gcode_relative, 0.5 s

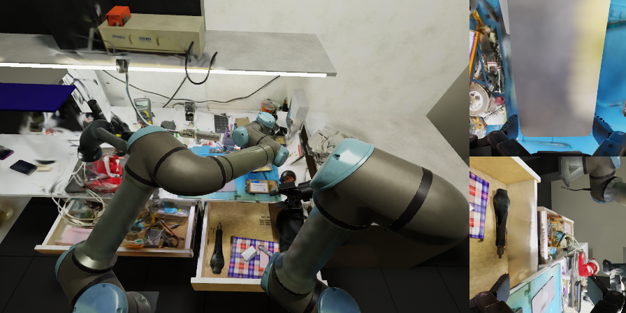R 393 -187 113, -7 92 -40, 3 40 92, 88. L 642 -71 17, -3 27 -96, -99 -14 0, 87. Camera -79 -17 920, 65 -2 -76, 1 -100 3

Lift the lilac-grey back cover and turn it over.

T2 G91 G1 X-9.8 Y7.7 Z32.1 A1.0 B-4.2 C-1.6 S87.6
